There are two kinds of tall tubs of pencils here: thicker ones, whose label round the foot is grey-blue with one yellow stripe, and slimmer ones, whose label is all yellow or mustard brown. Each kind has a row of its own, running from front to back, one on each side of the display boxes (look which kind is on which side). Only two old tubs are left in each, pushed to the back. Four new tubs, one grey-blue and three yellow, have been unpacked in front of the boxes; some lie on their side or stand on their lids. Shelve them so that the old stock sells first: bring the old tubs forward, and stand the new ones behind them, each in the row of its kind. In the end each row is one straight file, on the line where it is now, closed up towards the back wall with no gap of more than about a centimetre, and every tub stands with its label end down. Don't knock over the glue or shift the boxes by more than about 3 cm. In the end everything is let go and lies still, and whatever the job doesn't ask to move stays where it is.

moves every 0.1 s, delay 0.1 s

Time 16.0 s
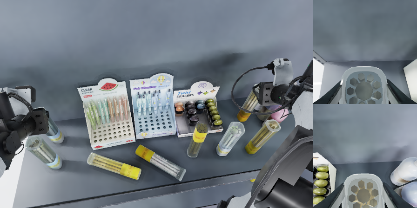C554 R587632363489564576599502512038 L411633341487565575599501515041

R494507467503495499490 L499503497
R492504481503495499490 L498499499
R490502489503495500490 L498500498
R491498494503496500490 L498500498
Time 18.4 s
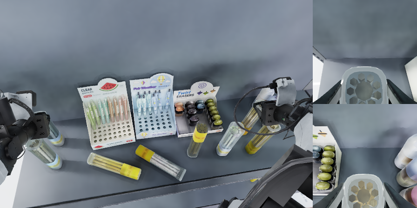C554 R586636352486562577599502516054 L410635339487564576599501516054

hold
hold
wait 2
R501489494498501501500 L503491495497500500500
R500479487495501502500 L507482489495500500500
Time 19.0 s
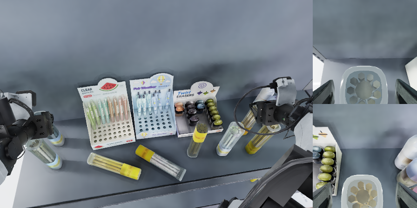C554 R586635352486562577599502516068 L410635339487564576599502516065

R499461480493501499500 L520474488494501501500
R495449475491501496500 L532473487494501502500
R489450474489500493500 L554487488492503503500
R486461473486500492500 L567500488490504504500
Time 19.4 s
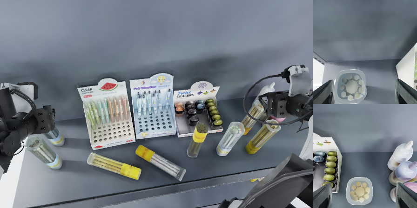C554 R588619349489563577599499515068 L418624339488564576599505512065

R492481478484500500500 L576510488490505505500
R499495483484501507500 L576511488493504507500
R504502489486501508500 L575512489496502508500
R506505491489501507500 L574512490499501508500
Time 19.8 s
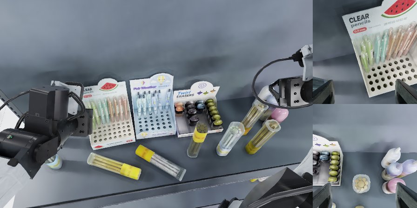C554 R587605346492568573599495516068 L448624336497568573599510495065

R503506491492501505500 L573511488504500508500
R500506493494500503500 L573508488508499507500
R497508495495500503500 L574507486513498505500
R498509497496500502500 L576503487517497503500
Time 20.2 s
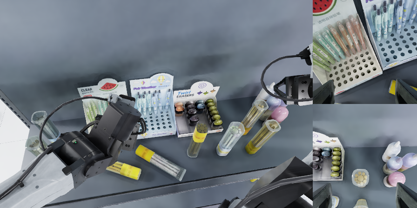C554 R589604344490571569599499515068 L478629329500567575597518484065

R499509498496500502500 L577501485521495498500
R499508498497500502500 L578499485524493494500
R499508498497500502500 L577498487526490488500
R500506499 L547495496520489489500
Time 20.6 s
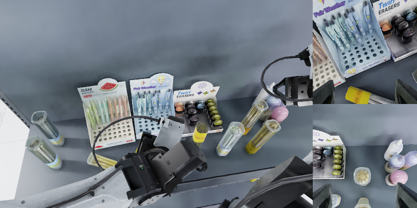C554 R588605344489572568599501515068 L507632321504553585596522482065

R500505499 L518493503513490491500
R500504499 L496490508508491495500
R500503499 L492492508506492497500
R500502499 L494495505504495499500
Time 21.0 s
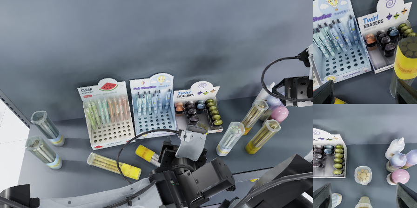C554 R588606344488573568599502515068 L517632320504543590598516488065

R500502499 L495497504503496500500
R500502499 L496499503502497501500
L497501502
L499502501
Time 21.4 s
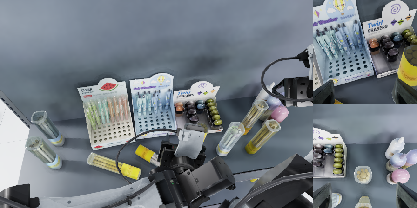C554 R588606343488573567599502515068 L516630321501540592599514493065

L499503501
L500504500
L500504500
L500504499
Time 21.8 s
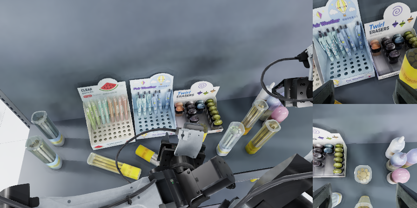C554 R588607343488573567599502515068 L516630321500539592599514494065

L500503499
hold
hold
hold
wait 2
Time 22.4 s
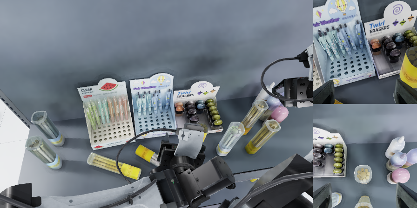C554 R588607343488573567599502515068 L516630321500539592599515494065

hold
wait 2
L502497501495500498500
L503494503491499497500
L506490508486497493500
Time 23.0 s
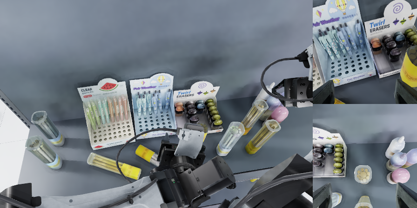C554 R588607343488573567599502515068 L516630321500541591599515493065

L506492511482496491500
L513500512479494491500
L519509510476494491500
L524514501477495493500
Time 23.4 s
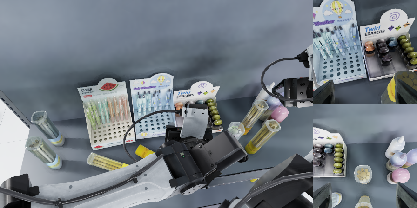C554 R588607343488573567599502515068 L521623327500552585600504497065

L523517493478496495500
L520520480482498500500
L519521472485500504500
L513525475489502506500
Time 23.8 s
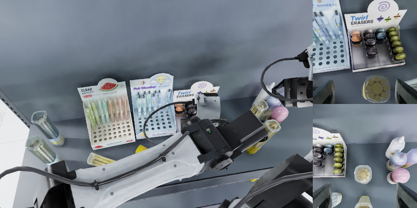C554 R588607343488573567599502515068 L531625328501566575600497501065

L510525480492502506500
L502519490495501504500
L500510496497500502500
L499504498
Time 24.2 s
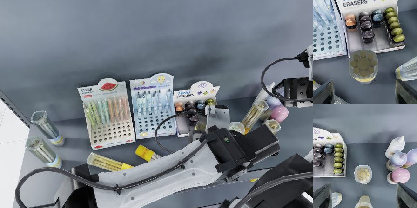C554 R588607343488573567599502515068 L534631323499570571600503498065

L499503498
L499503498
L499503498
L499502498
L499502498
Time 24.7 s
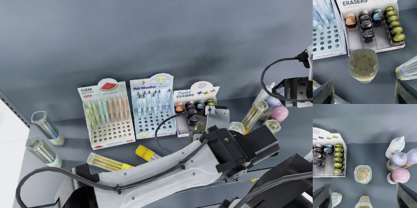C554 R588607343488573567599502515068 L534632322499571571600503498065

L499502499
hold
hold
L502506507500499498500
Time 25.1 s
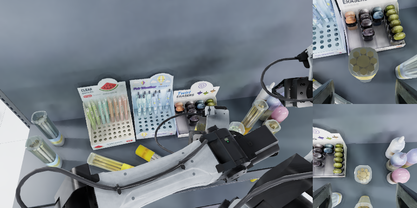C554 R588607343488573567599502515068 L534632322499571570600503498065

L505512515501499497500
L504518521501499497500
L502525524500499499500
L500524518500500502500
L500519513500501503500
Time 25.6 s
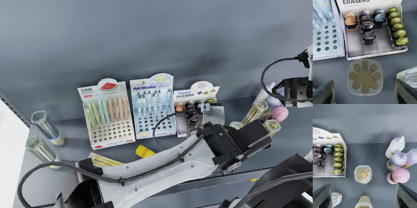C554 R588607343488573567599502515068 L534636327498572570600501502065

L501511506
L502506504
L502504503
L501504503
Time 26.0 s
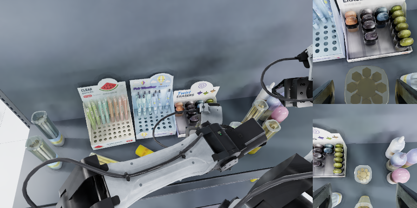C554 R588607343488573567599502515068 L534639329497572570600502502065

L501505503
L501505503
L501504502
L501503502
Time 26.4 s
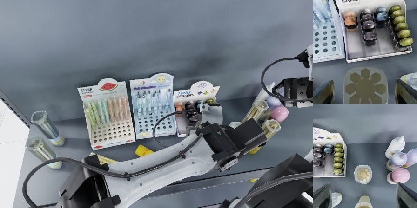C554 R588607343488573567599502515068 L534639329498572570600502501065

L500502501
hold
hold
hold
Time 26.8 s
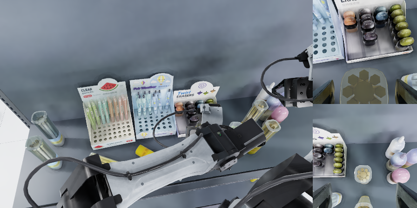C554 R588607343488573567599502515068 L534640330498572570600503500065

hold
L500499500500500500460
L500499500500500500460
L500499500500500500460
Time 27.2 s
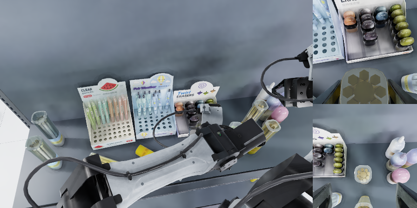C554 R588607343488573567599502515068 L534640330498572570600503500041

L500499500500500500466
L500499500500500500466
L500499500500500500466
L500486500499499498490
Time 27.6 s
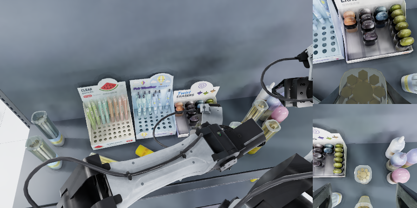C554 R588607343488573567599502515068 L534640330498572570600503500034

L500473501497499497490
L501458509498495484490
L501448518499491472490
L494451525500487459490
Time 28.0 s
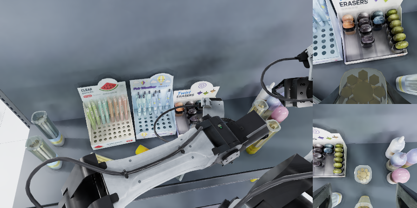C554 R588607343488573567599502515068 L535636331499573568600500500034

L491445530502483448490
L486442529505482441490
L488440528507482437490
R488498508504502505500 L487444524509484436490
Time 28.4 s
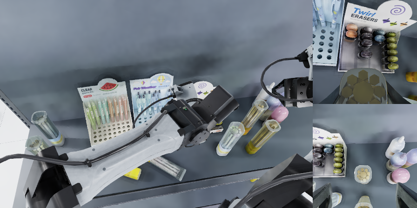C554 R588607343488573567599502515068 L525630340514573567591463520034

R477497515507504510500 L487445523510486435490
R460496519510509527500 L484445520512489435490
R447491524512512541500 L481440519514491434490
R441491524509513554500 L478440515515493437490
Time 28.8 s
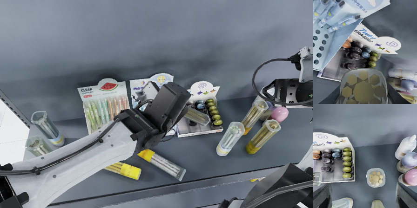C554 R581609345483570570598515509068 L513628346533559573557426534034

R439490523505512562500 L475439512517496440490
R439489519499509566500 L475444507516498449490
R439489516494505567500 L475449504514499456490
R441488511489500563500 L480451503512500467490
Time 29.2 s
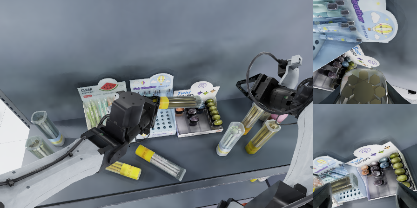C554 R562613349458552574575566496068 L499629349544540581517408536034

R442488507486496560500 L484454503510501476490
R450489505485494549500 L495454501510503483490
R456491504485494540500 L502457499510503487490
R468491505488495527500 L507462497510504489490
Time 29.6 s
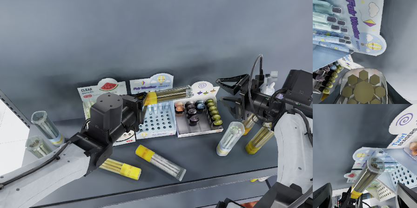C554 R544615350434533567528594482068 L492626351546532583500407536034

R476495504490497519500 L507464496510503490490
R486493504495498511500 L506465497510503491490
R492494503498498506500 L505465497509503491490
R496493503501498503500 L505468498509502492490
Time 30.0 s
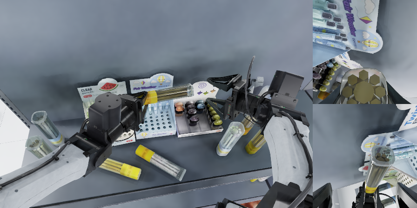C554 R538616351427527563510595471068 L492624351548529583498406534034

R496493503502498502500 L504475499507502494490
R496493503503498501500 L503486500504501497490
R496494503503498501500 L501496500
R497495502503498500500
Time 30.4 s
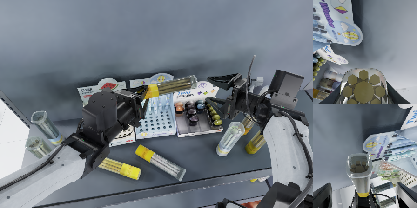C554 R538615351427526563508595470068 L493617351551521584493404528034

R498497501
hold
hold
hold
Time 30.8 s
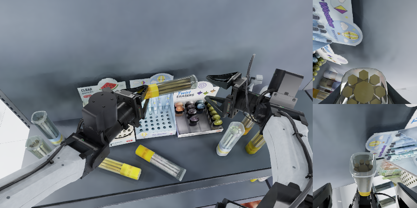C554 R537614351426525562509596472068 L493617351551520583493404528034

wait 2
R491500511502499499500
R482499521504498498500
R474502525503498498500
R474505527501501499500
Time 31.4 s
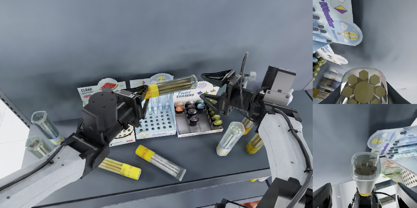C554 R533614353423524559510596474068 L493617351551520583493404528034

R481506520498503500500
R488509514496504500500
R498508509496505500500
R502507507497505500500
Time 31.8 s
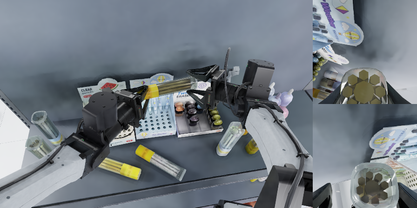C554 R523615358420524555511596474068 L493618351551521583493404529034

R504507505498505499500
R504507504498504499500 L500498501
R504507503498504499500 L500498501
R504507503498504499500 L500498501
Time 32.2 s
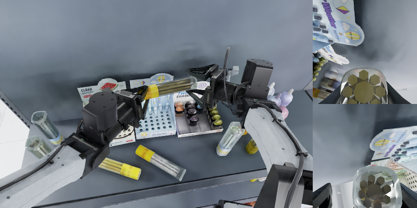C554 R523615359421524556510596473068 L493618351551521583493404529034

R503506503498503499500
R502504502
R501502501
hold
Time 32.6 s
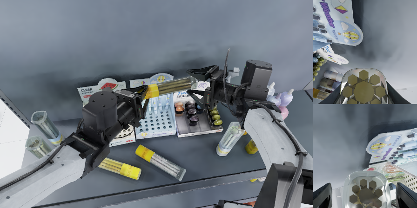C554 R524617359423525558510595471068 L493617351551521583493404528034

hold
hold
R500500499500500500460
R500500499500500500460
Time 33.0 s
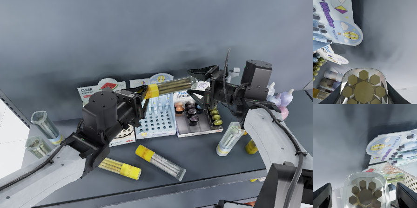C554 R524617360423526558510595471059 L493617351551521583493404528034

R500500499500500500460
R500499499500499500463
R500499499500499500464
R500499499500499500463
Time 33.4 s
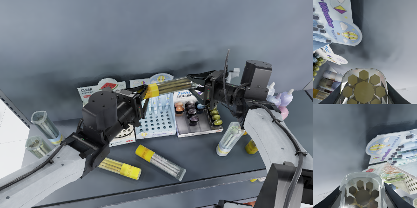C554 R524617360423526558510595471038 L493617351551521584492404528034

L500501500500500500540
L500501500500500500540
L500501500500500500540
R500497501 L500502500500500500510
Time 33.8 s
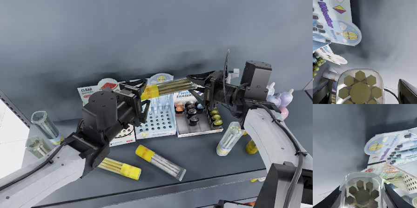C554 R524618359423527558510595470038 L493617351551520584492404528073

R500497501 L500503500500500500505
R500496501 L500503500
R500495501 L500503499
R500495501 L500504499
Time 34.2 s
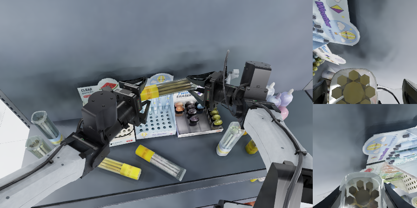C554 R524618359423527558510595469038 L493616351551519584492404527080

R499495501 L493506486497500502500
R499495501 L486507473495501503500
R500496501 L484513455489503507500
R500496501 L486520446484505510500
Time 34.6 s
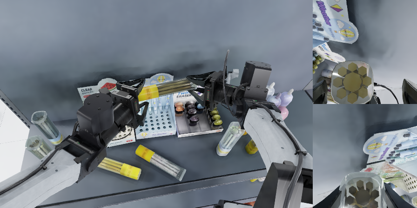C554 R524618359422527557510595470038 L491614347551519584492404527080

R511495504501501499490 L493538446475506516500
R522492506499501498490 L497558448467507520500
R540485514504504488490 L493579453457505526500
R553482518508507479490 L486583456452502529500
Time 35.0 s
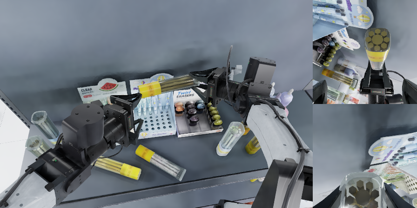C554 R528614361423526559512595472038 L489617332553536576502409542080

R556481516513506469490 L478584456448498532500
R556485512514506463490 L473589453444496535500
R555489508513503458490 L468589449443494538485
R555491505511502456490 L464583448444493539485
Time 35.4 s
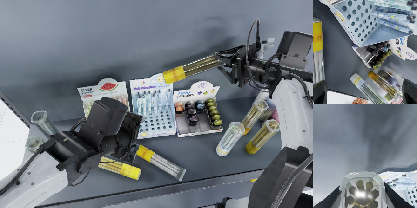C554 R546601369437533570537592490038 L488636324539577551523439575077

R554492503509500454490 L464569451452493536492
R552493500508499452490 L466558456459493533500
R550495498505497452490 L470544463470495525500
R549496497504496452490 L476534471478496519500
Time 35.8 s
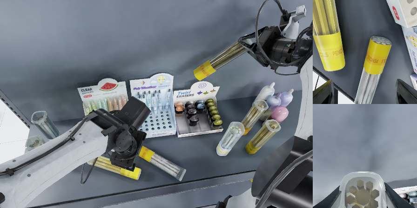C554 R564591373456544578574567504038 L483656316511598515531482593066

R547498497502495454490 L479520476486497514500
R544500496500495456490 L483512481490498511500
R536504499499495462490 L485508483491498509500
R531508501498496468490 L485507483491499509500
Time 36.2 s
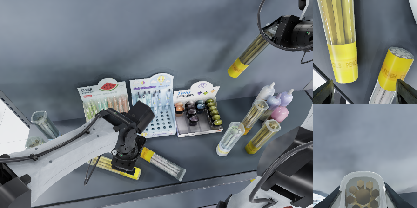C554 R578583375474552581596526513038 L481661314505600507530492595066

R520517504496497478490 L485507483491499509500
R514523507495498485490 L485507483492499509500
R509521504495500492490 L487506484492499508500
R507517502496501495490 L489504487494499506500
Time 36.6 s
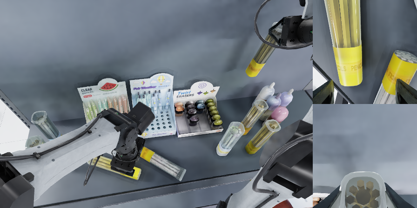C554 R583584377482556581598505518038 L480662313501600504530496595066

R506513500496502497490 L492502490495499504500
R505512499496502498490 L495501494497500502500
R504512499496502499490 L497500497
R504512499496502499490
